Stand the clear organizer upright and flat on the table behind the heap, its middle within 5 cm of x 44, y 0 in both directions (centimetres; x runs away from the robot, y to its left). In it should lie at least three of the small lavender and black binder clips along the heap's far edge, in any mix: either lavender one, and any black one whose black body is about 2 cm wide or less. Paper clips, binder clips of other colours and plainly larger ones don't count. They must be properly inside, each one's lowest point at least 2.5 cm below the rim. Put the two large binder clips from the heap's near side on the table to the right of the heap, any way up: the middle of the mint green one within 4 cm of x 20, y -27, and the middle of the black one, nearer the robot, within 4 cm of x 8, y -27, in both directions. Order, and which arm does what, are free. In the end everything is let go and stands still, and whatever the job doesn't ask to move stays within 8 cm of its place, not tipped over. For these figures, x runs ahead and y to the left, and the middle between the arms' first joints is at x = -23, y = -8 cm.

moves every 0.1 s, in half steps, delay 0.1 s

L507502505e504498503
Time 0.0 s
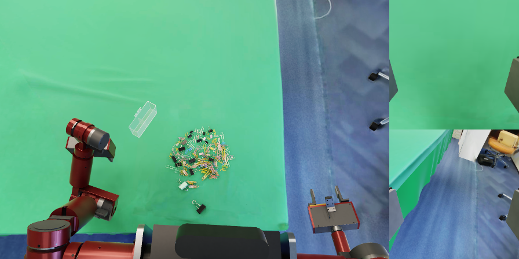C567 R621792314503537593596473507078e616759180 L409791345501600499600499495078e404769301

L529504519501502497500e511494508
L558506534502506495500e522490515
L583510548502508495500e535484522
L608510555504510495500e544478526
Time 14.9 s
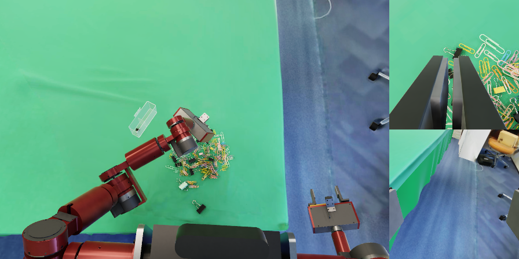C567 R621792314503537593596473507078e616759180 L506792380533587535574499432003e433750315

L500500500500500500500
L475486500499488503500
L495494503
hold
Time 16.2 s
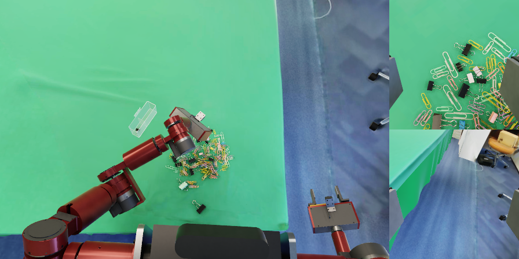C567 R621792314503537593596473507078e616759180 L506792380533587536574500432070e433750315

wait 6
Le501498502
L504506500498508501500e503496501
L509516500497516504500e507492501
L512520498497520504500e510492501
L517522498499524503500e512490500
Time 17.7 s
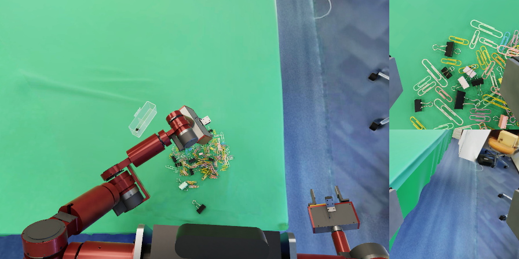C567 R621792314503537593596473507078e616759180 L513801378541589521546500411070e437746315

L521526488501528497500e516486500
L520522487500526496500e513488499
L517520489500522496500e513486499
L517514489503518496500e509490500
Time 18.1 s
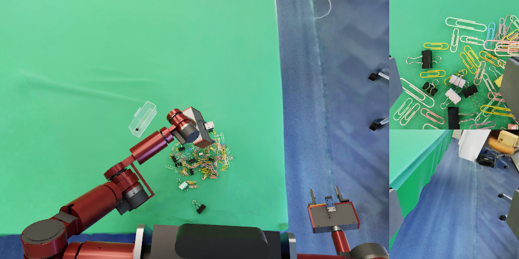C567 R621792314503537593596473507078e616759180 L517806376547587513527499404070e440744315

L511512491501514497500e507494501
L505508497501508497500e506494499
Le500500500
hold
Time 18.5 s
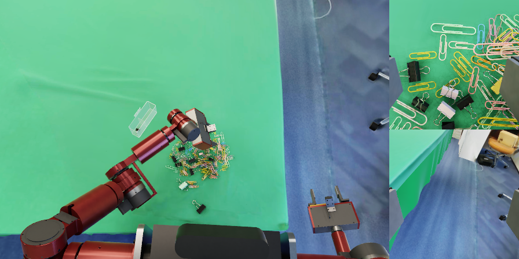C567 R621792314503537593596473507078e616759180 L519808375549586510520500402070e441743315

hold
hold
hold
L500502500500500500460
L500504500500500500460
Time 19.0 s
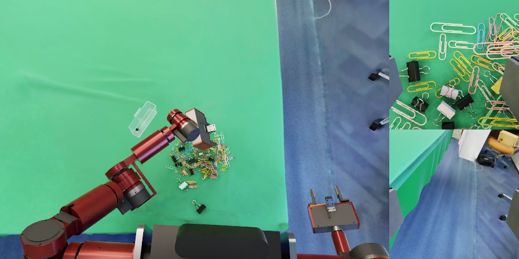C567 R621792314503537593596473507078e616759180 L518808375549586510520500402053e441743315

L498506501498500501461
L498506501500500500479
L500506500501500502492
L499514498
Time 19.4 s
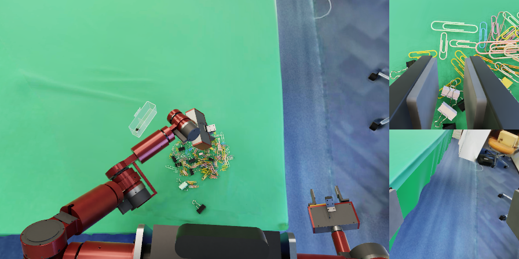C567 R621792314503537593596473507078e616759180 L518810375549587510520500402016e441742315

L502510499
L500510500
L500510500
L500506500
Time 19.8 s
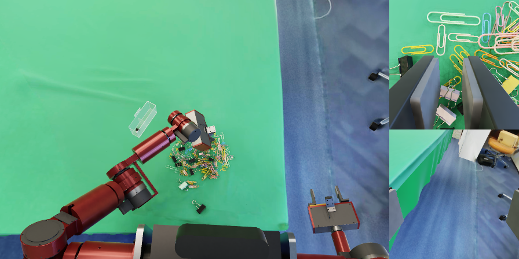C567 R621792314503537593596473507078e616759180 L518812375548587510520500402015e442742315

L500502500502500499491e491498505
L503500501502500499491e491498505
L496504502
hold
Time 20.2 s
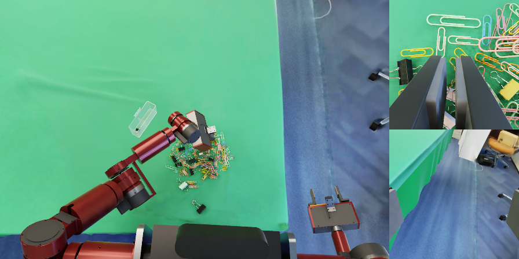C567 R621792314503537593596473507078e616759180 L519812375549586511520501402006e441742316

hold
hold
L497486499498500501506
L497470499
L489454506500484500500
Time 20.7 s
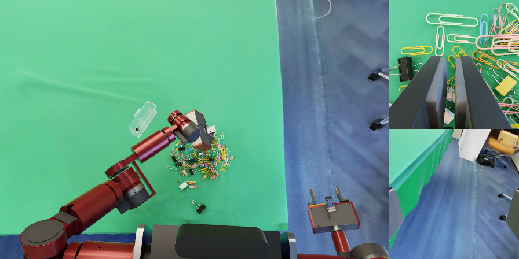C567 R621792314503537593596473507078e616759180 L518809375549587510520500402006e439743316

L477448508500466500500
L460452506500464500500
L451452506500464500500
L441450512501464502500
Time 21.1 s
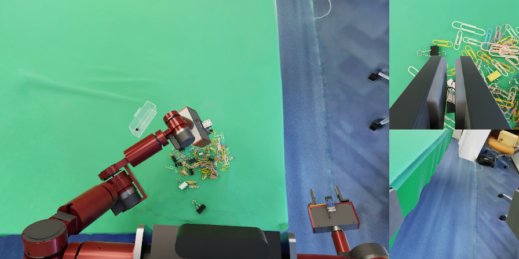C567 R621792314503537593596473507078e616759180 L510797376544587522546499411005e432749315

L432448513499464503500
L461472508500480500500
L495494503
hold
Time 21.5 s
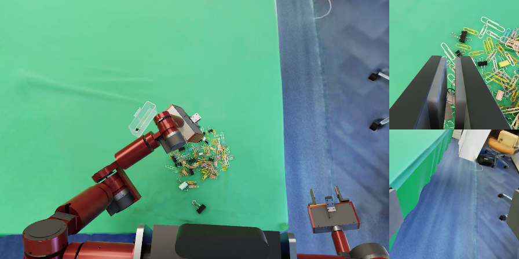C567 R621792314503537593596473507078e616759180 L502791378539587529560500420005e427752315

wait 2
L474502507497496499500e487506501
L410508527495482498500e452522497
L334510543496468500500e415536487
L281506546498460501500e390542479
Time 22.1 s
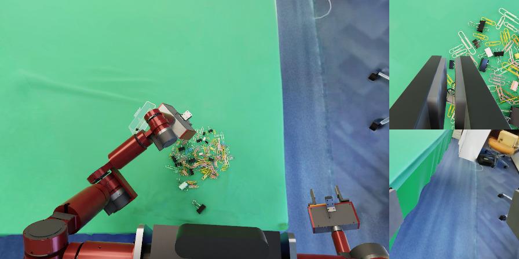C567 R621792314503537593596473507078e616759180 L483791383536588531569497428005e417756314

L266496536499458503500e386536472
L294488520503462505500e404522471
L368488509505476504500e438512479
L448498501501492502500e475504491
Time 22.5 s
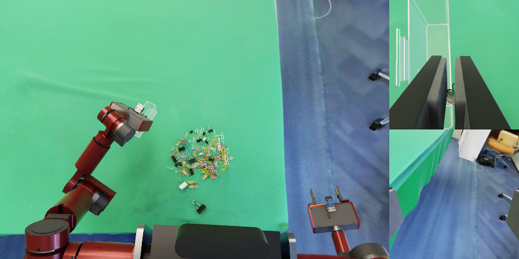C567 R621792314503537593596473507078e616759180 L442789388524588540586500448005e400761309

L490500499
hold
hold
hold
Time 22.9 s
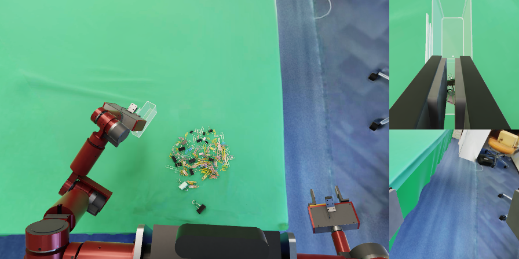C567 R621792314503537593596473507078e616759180 L441789388524588541586500449005e397762308

L500512500
L498524501
L498530501498498501500
L500518500
L502516499
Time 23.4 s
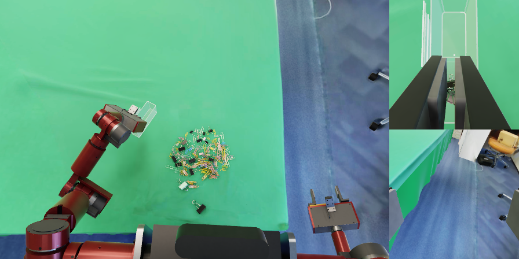C567 R621792314503537593596473507078e616759180 L441794388524588540586500449005e397764307

L500524500
L499528498
L500528500
L500520500
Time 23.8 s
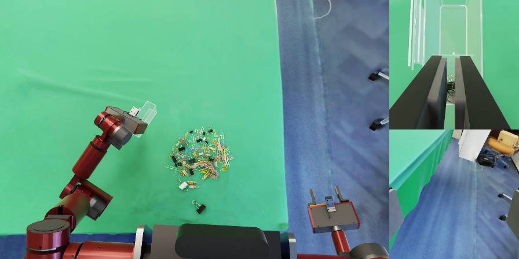C567 R621792314503537593596473507078e616759180 L441799389524588540586500450005e397765305

L501520497
L502526499
L500528500
L500528500
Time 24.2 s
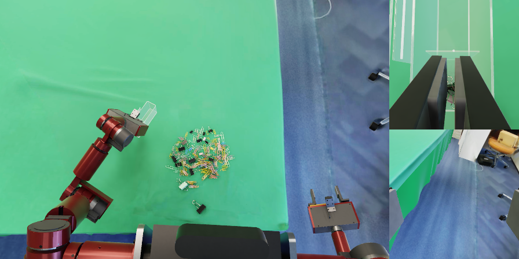C567 R621792314503537593596473507078e616759180 L441804389524588540586500449005e397767304

L501520497
L501508497500500500514
L500502500500500500511
hold
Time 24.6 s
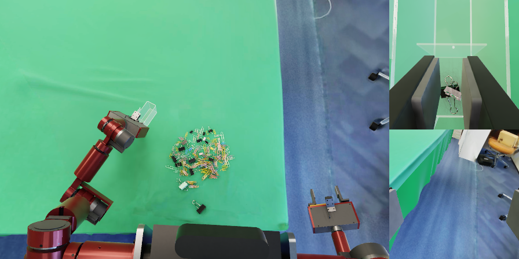C567 R621792314503537593596473507078e616759180 L441806388524588540586500450017e397768303

hold
hold
hold
L500474500
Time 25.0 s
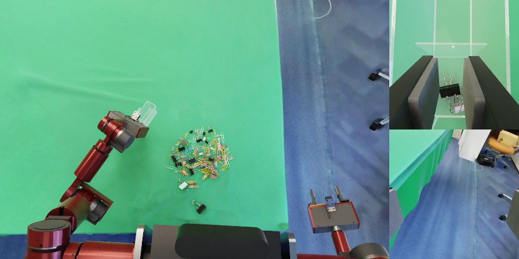C567 R621792314503537593596473507078e616759180 L441806388523588540586500450016e397767303

L500448500
L501438502
L501440502
L519446501503516496517
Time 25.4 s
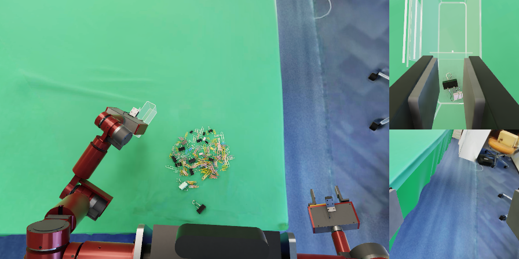C567 R621792314503537593596473507078e616759180 L441795388523589540586500449016e397764306

L538450499505532493517
L521470500503518496500
L501492502
hold
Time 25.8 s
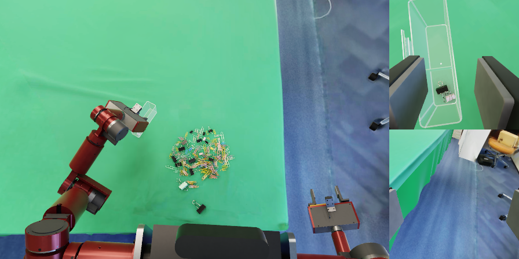C567 R621792314503537593596473507078e616759180 L446788388531587538578499438033e397761309

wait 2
L507504501500502500500e503500501
L530512504499508498500e515498506
L558520507498518496500e529494511
L584526508499524494500e543490515
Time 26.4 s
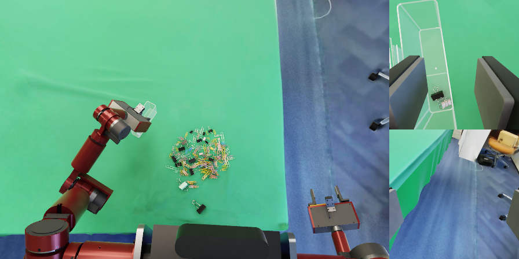C567 R621792314503537593596473507078e616759180 L452791389535587535574497432033e401760311

L606532506499528494500e553486517
L621536500499532494500e561480519
L630534495501532493500e567476518
L630532488502532492500e570474516
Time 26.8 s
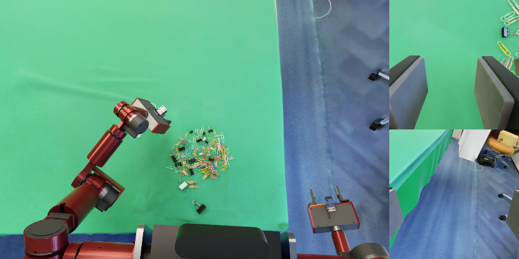C567 R621792314503537593596473507078e616759180 L477799389546585525556494417033e413756314

L628528480503534494500e571470513
L620526477504532495500e570464511
L607520475504526495500e564466508
L589516476505522497500e555470504
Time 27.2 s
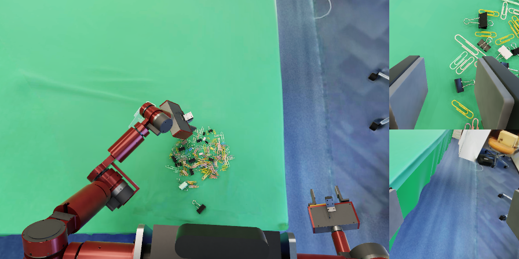C567 R621792314503537593596473507078e616759180 L503805385555582516535495407033e426750316

L571514479506520499500e545474503
L551508481506514499500e532480500
L528504489504508500500e517492498
L509504495e509496500
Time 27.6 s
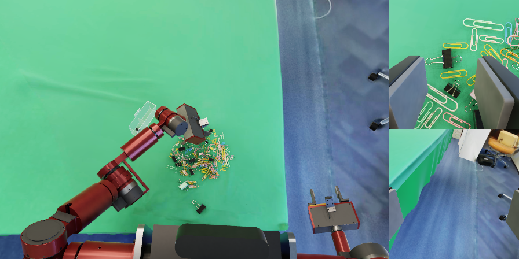C567 R621792314503537593596473507078e616759180 L514808381557581513525498403033e434745317

hold
hold
hold
hold
L500504500500500500481
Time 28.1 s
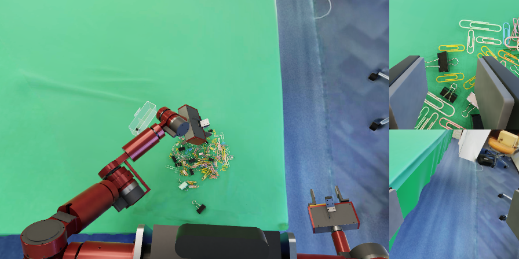C567 R621792314503537593596473507078e616759180 L514808381557581513524499403033e435745317

L500510500500500500481
L500512500500500500493
L500510500
L500510500
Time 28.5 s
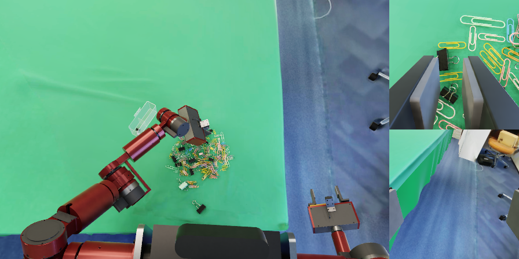C567 R621792314503537593596473507078e616759180 L514810381557581513525499403015e435745317

L500510500
L500510500
L500508500
L500502500500500500491
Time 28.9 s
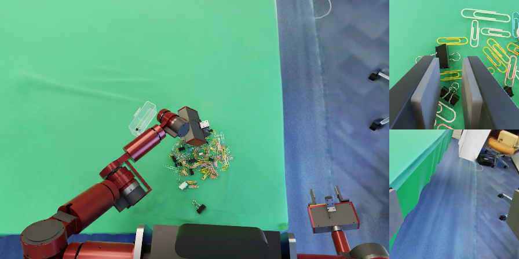C567 R621792314503537593596473507078e616759180 L514812381557581513525498403015e436745316

L500500500500500500491
hold
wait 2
L500484500
L500468500
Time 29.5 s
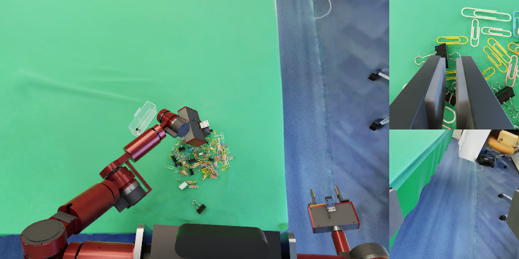C567 R621792314503537593596473507078e616759180 L514811381557581513525498403007e435746316

L488458502498484501500
L477450504496468505500
L461452503497464506500
L452448504498464505506
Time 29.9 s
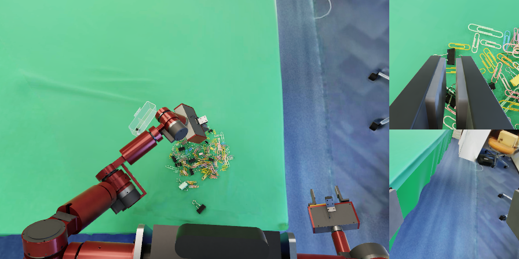C567 R621792314503537593596473507078e616759180 L509800382551583522544497410006e430750315

L439448506498464505500
L433448507498464505500
L462472505499482503500
L494494501
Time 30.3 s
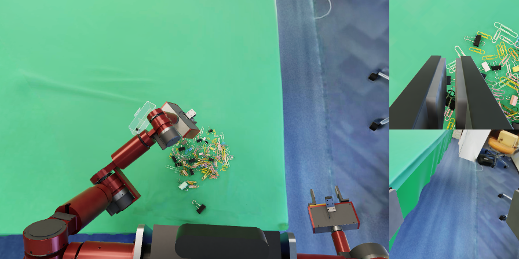C567 R621792314503537593596473507078e616759180 L498790383542585532563498422006e425754314

L500500500
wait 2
L467504507497494499500e483508498
L386508522494478501500e443524492
L298508532494462506500e402536483
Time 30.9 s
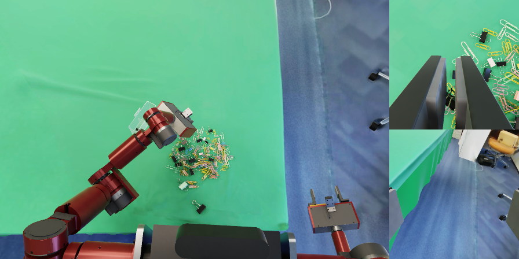C567 R621792314503537593596473507078e616759180 L487791385539586532568496427006e418756313

L254500526495454507500e383536473
L270490513498458508500e392526470
L346488503502474508500e426514477
L438496500502490504500e469506490
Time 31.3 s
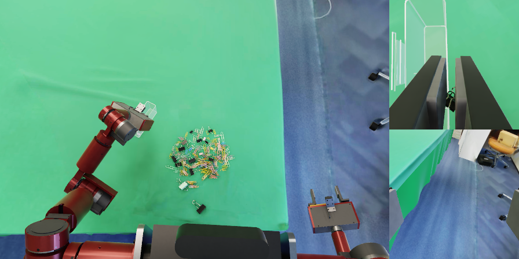C567 R621792314503537593596473507078e616759180 L443789388524588540586500449006e401761310

L488502500
hold
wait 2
L499512498
L499524498
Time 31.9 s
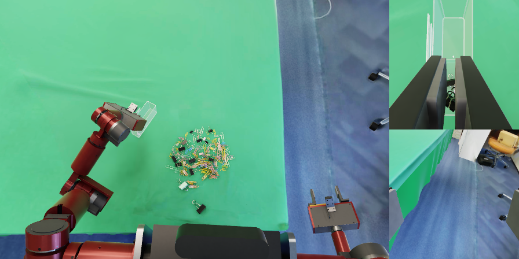C567 R621792314503537593596473507078e616759180 L441790388524588541586500449006e398762308

L497530499
L499530498
L499528498
L500528500
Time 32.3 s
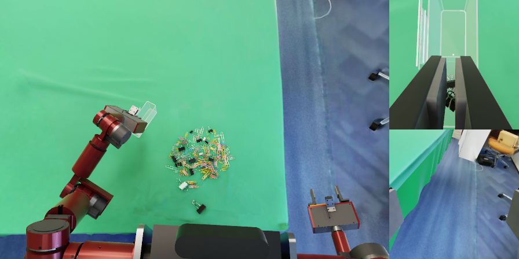C567 R621792314503537593596473507078e616759180 L441796388524588541586500449006e398765306

L500528500
L499530498
L499530498
L500528500
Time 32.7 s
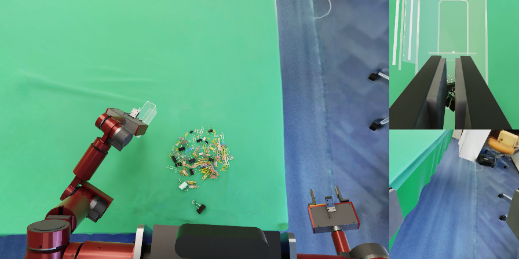C567 R621792314503537593596473507078e616759180 L441802388524588541586500450006e398767304

L500528500
L499518498
L499508498500500500514
L500502500500500500511
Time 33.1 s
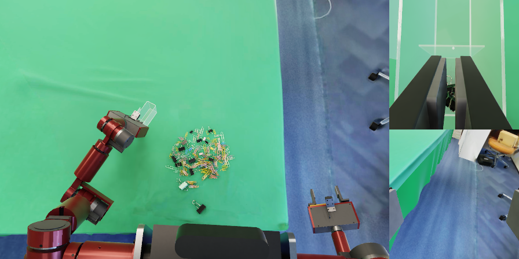C567 R621792314503537593596473507078e616759180 L441806388524588541586500450015e398768303

hold
hold
hold
hold
